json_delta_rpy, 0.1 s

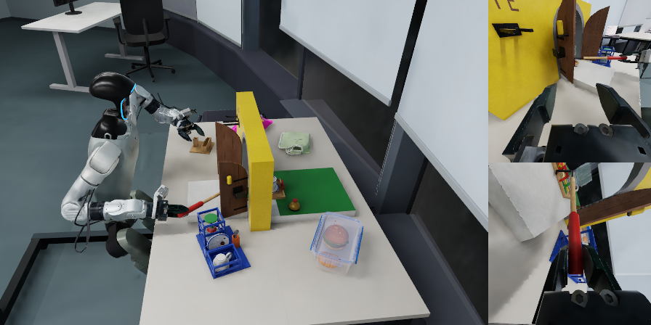R 237 -194 85, 96 11 -24, 26 -36 90, 18. L 267 188 153, 60 -78 -17, -80 -60 -1, 59. Camera 367 -1108 909, 6 82 -57, 100 -8 0

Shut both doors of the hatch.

{"right": {"position": {"x": 2.0, "y": 1.3, "z": -0.4}, "rotation": {"roll": -0.2, "pitch": 0.1, "yaw": -0.1}, "grip": 0.00}, "left": {"grip": 0.72}}
